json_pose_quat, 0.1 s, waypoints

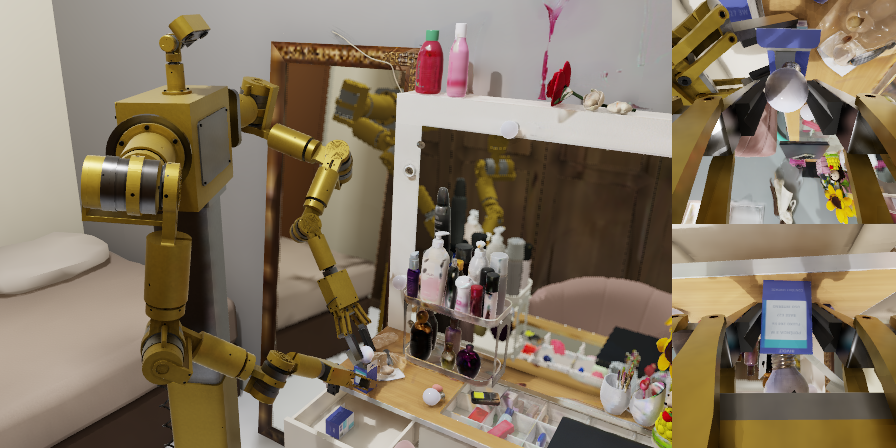R 415 -40 143, 47 68 -57, -82 57 -1, 46. L 414 -34 227, 43 -36 -82, 57 82 -6, 40. Camera 479 -1436 1104, -9 93 -34, 99 10 0
{"right": {"position": [0.415, -0.040, 0.143], "rotation": [0.414, -0.413, 0.782, 0.214], "gripper": 0.046}, "left": {"position": [0.414, -0.034, 0.227], "rotation": [0.273, 0.277, 0.914, -0.115], "gripper": 0.040}}

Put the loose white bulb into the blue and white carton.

{"right": {"position": [0.414, -0.040, 0.143], "rotation": [0.418, -0.409, 0.783, 0.211], "gripper": 0.042}, "left": {"position": [0.414, -0.034, 0.224], "rotation": [0.277, 0.277, 0.913, -0.115], "gripper": 0.034}}
